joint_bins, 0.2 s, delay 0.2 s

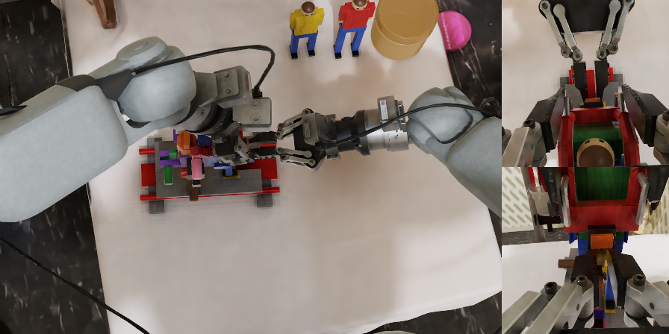R joints -41 50 -22 66 37 26 -54, 429 -42 148, 18 95 -24, 98 -18 2, 13. L joints -15 -63 71 -90 -35 37 44, 426 -52 201, -5 -36 -93, -98 19 -2, 49. Camera 107 33 1359, 23 -6 -97, -25 -97 0

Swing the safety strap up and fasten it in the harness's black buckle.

127 128 128 127 127 128 128 0 128 128 128 128 128 128 128 12
